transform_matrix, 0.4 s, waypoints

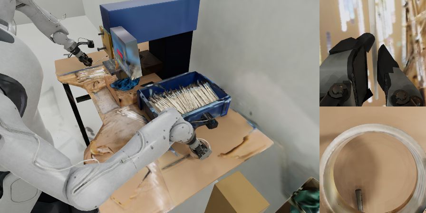R 610 -326 68, 58 -2 -81, -4 -100 0, 98. L 356 585 79, 50 -8 -86, -11 -99 3, 2. Camera 212 -709 751, 35 67 -66, 88 -47 0
right matrix: 0.814 -0.039 0.580 0.610 -0.030 -0.999 -0.025 -0.326 0.581 0.003 -0.814 0.068; gripper: 0.098
left matrix: 0.858 -0.109 0.502 0.356 -0.081 -0.994 -0.078 0.585 0.507 0.027 -0.861 0.079; gripper: 0.002

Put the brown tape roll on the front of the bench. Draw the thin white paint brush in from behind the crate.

right matrix: 0.796 0.237 0.558 0.458 0.193 -0.971 0.138 -0.297 0.574 -0.002 -0.819 0.063; gripper: 0.057
left matrix: 0.591 -0.455 0.666 0.300 -0.266 -0.889 -0.372 0.447 0.762 0.043 -0.647 0.122; gripper: 0.000
